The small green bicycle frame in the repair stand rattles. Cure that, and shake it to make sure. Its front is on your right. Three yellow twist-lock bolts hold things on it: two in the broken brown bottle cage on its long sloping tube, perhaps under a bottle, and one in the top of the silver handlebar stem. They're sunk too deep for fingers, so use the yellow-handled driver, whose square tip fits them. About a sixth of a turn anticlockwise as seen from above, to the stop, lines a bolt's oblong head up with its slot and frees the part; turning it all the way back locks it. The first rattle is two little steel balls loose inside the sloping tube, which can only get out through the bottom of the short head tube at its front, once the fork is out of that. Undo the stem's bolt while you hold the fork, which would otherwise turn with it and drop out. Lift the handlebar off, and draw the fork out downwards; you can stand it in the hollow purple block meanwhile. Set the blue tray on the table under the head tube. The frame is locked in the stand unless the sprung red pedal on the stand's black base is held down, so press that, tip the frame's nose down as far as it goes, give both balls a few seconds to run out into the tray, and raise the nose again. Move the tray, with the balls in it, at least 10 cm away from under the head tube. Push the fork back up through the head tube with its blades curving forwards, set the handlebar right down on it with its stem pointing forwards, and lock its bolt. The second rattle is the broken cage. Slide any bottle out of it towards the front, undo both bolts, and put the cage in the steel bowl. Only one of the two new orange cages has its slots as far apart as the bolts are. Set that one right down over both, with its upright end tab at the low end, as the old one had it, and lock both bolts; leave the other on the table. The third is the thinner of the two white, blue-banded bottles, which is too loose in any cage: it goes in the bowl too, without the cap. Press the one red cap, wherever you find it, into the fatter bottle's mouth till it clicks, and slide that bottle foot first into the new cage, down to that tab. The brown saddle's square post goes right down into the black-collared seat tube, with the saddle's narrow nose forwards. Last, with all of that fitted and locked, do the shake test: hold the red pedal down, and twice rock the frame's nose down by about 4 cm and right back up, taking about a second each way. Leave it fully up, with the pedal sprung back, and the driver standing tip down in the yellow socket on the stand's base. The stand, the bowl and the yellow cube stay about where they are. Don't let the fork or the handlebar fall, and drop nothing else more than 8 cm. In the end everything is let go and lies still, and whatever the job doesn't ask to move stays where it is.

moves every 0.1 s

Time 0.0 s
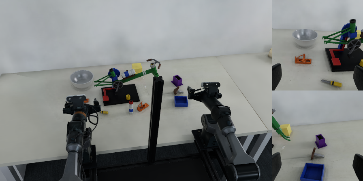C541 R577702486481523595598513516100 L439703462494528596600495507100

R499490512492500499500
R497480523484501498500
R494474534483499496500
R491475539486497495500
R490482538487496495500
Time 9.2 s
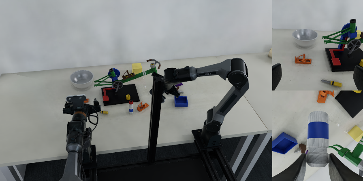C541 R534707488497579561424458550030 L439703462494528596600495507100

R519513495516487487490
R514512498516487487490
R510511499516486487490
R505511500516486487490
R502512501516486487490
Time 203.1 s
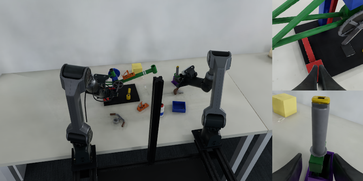C541 R563737552442535574576492564041 L459732505512575565598500482000

hold
hold
R500500500500500500460
R500500500500500500460
R500500500500500500475
R500500500500500500485
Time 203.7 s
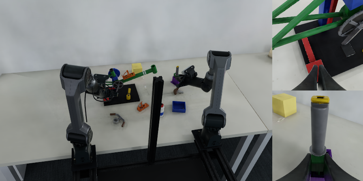C541 R563737552442535574576492564016 L459732505512575565598500482000

R500500500500500500485
R500500500500500500485
R500488500
R500477499
R500468499
R499463498
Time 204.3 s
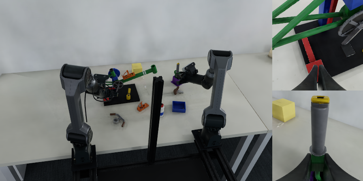C541 R564730553443535574577492563016 L459732505512575565598500482000

R490468487501500501490
R482473477502501501490
R479480473502502501490
R473487476505504499490
R469492480507506497490
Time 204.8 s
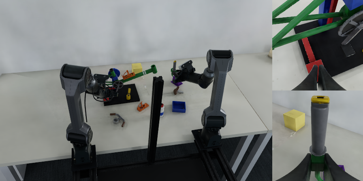C541 R555723544444534576579492561016 L459732505512575565598500482000

R467494482508508496490
R471505488507508493490
R475515494506509491490
R478523498504508489490
R487518499503506492490
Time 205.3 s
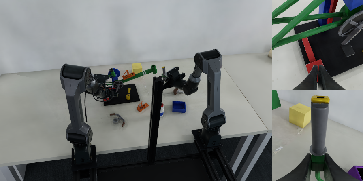C541 R542729539456537582583480553016 L459732505512575565598500482000

R490515497502505493490
R491511495502503494490
R490511494501503494490
R492509495501502495490
R495505497501501497490
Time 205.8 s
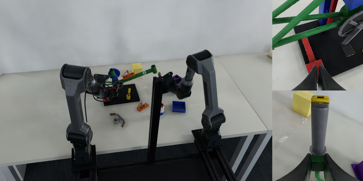C541 R538736536463542583583474550016 L459732505512575565598500482000

R494501499
R492497500
R491496501
R490496501
R490497501
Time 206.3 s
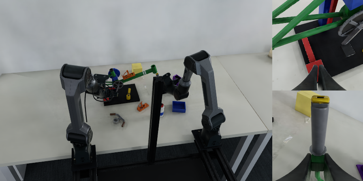C541 R535737535463541583583473550016 L459732505512575565598500482000

R491497500
R493497500
R496498501
R498498502
R499497502
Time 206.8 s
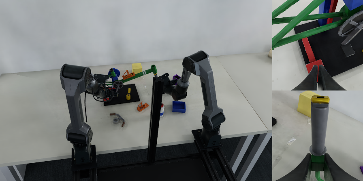C541 R534737535463541583583473550016 L459732505512575565598500482000

R499497502
R499497502
R500497501
R500498501
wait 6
R500496501502501500509
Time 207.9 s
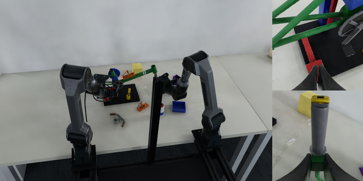C541 R533737535463541584582472550016 L459732505512575565598500482000

R500494502
R500495502
R500496502
R499494501
R498492500
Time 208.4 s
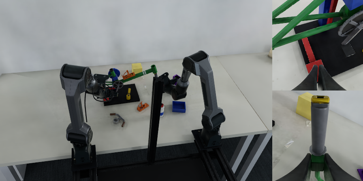C541 R533735536464540585583471548016 L459732505512575565598500482000

R497491500
R497492499
R498493499
R498492499
R498493500
